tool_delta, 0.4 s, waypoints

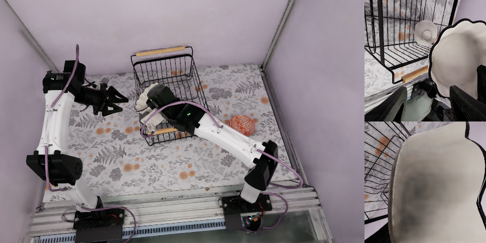R -104 678 472, -40 56 73, -65 -73 20, 45. L -236 688 458, 74 65 17, 60 -75 29, 46. Camera 1000, -1 87 49, 100 2 0

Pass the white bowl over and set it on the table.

R501497501501501500455 L500506532503498502499
